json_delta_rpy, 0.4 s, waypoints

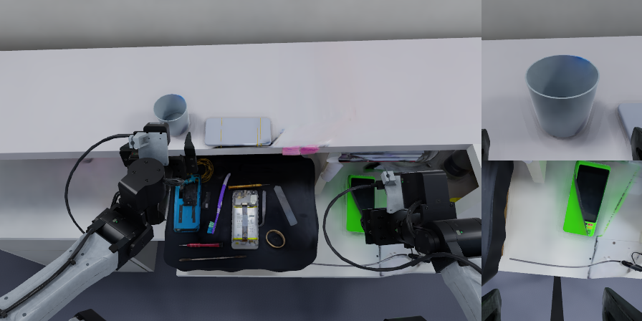R 235 -286 316, 40 5 -91, 10 -99 -1, 72. L 383 171 409, 97 1 -23, 1 -100 -1, 98. Camera 13 -7 1014, 46 3 -89, 1 -100 -2

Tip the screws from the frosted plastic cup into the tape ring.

{"done": true}
